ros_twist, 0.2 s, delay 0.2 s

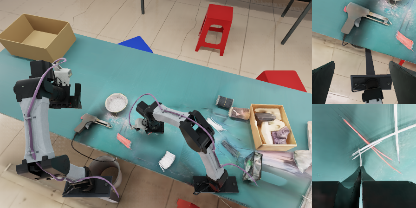R 273 -49 13, -1 -2 -100, 100 -4 0, 0. L 274 351 305, 46 -1 -89, -2 -100 0, 87. Camera -135 -22 978, 53 0 -85, 0 -100 0

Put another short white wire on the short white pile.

right_twist: {linear: {x: -0.005, y: 0.002, z: 0.009}, angular: {x: 0.03, y: -0.03, z: 0.00}}
right_gripper: {position: 0.000}
left_twist: {linear: {x: 0.000, y: 0.000, z: 0.000}, angular: {x: 0.00, y: 0.00, z: 0.00}}
left_gripper: {position: 0.087}
